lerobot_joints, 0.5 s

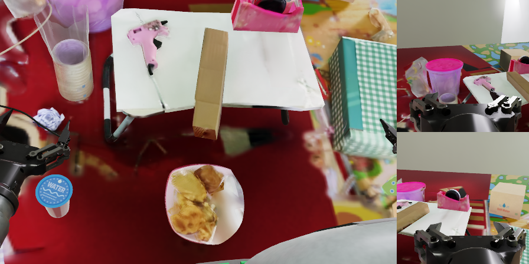R joints -90 79 62 118 13 -17 -38, 425 -339 400, 93 24 -28, 25 -97 2, 97. L joints 97 -71 -58 -117 -23 12 29, 424 340 394, 93 -24 -27, -24 -97 1, 97. Camera 3 205 1080, 49 -17 -86, -9 -99 15
{"right_j1.pos": -90.2, "right_j2.pos": 79.2, "right_j3.pos": 61.9, "right_j4.pos": 118.4, "right_j5.pos": 12.9, "right_j6.pos": -17.4, "right_j7.pos": -38.2, "right_grip.pos": 100, "left_j1.pos": 96.8, "left_j2.pos": -71.3, "left_j3.pos": -57.8, "left_j4.pos": -116.5, "left_j5.pos": -23.0, "left_j6.pos": 11.6, "left_j7.pos": 28.5, "left_grip.pos": 100}

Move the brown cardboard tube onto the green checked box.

{"right_j1.pos": -88.1, "right_j2.pos": 76.2, "right_j3.pos": 51.9, "right_j4.pos": 124.6, "right_j5.pos": 11.0, "right_j6.pos": -33.3, "right_j7.pos": -25.8, "right_grip.pos": 100, "left_j1.pos": 96.8, "left_j2.pos": -71.3, "left_j3.pos": -57.8, "left_j4.pos": -116.5, "left_j5.pos": -23.0, "left_j6.pos": 11.6, "left_j7.pos": 28.5, "left_grip.pos": 100}
